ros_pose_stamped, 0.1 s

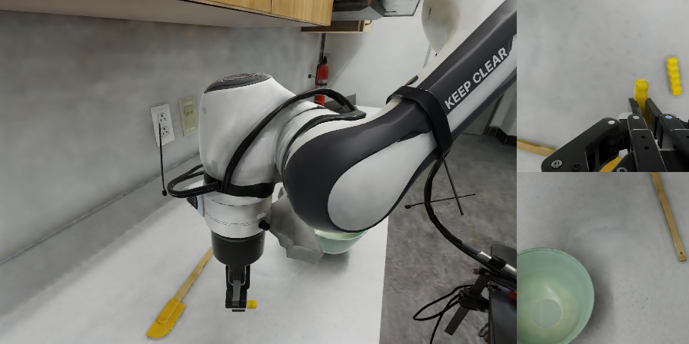R 554 352 75, 0 3 -100, -65 76 3, 9. Camera 362 540 456, 56 -68 -47, -77 -64 1
pose: {position: {x: 0.5544, y: 0.3521, z: 0.0754}, orientation: {x: -0.347, y: 0.938, z: 0.015, w: 0.004}}
gripper: {position: 0.0093}

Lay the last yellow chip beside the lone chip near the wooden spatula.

pose: {position: {x: 0.5628, y: 0.3754, z: 0.0490}, orientation: {x: -0.338, y: 0.941, z: 0.003, w: 0.005}}
gripper: {position: 0.0000}
